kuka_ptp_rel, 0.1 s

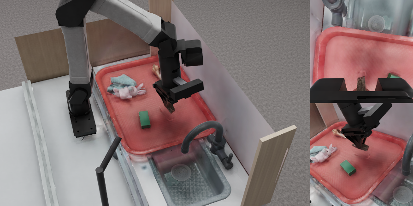R joints -16 92 57 -47 12 61, 266 -75 57, 7 -24 -97, -98 -22 -2, 15. Camera -11 -872 904, 20 68 -71, 96 -28 0

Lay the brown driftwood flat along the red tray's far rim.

PTP_REL {A1 -1.51, A2 0.40, A3 -0.56, A4 4.22, A5 -1.79, A6 0.55}
GRIP(0.0)
